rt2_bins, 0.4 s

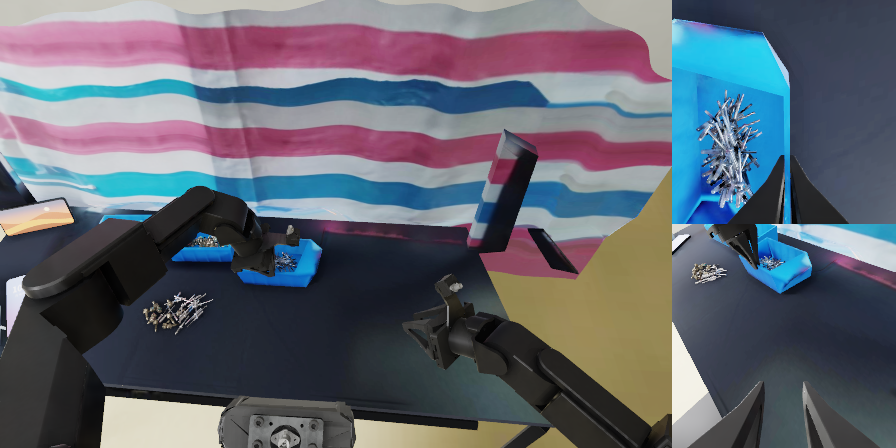R 377 -166 142, 48 67 -57, 71 -67 -20, 28. L 521 109 53, -6 -36 -93, -100 0 6, 3. Camera 4 -29 883, 62 1 -79, 5 -100 3

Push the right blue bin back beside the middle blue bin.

0 128 128 128 128 128 128 184 151 133 122 128 127 128 255
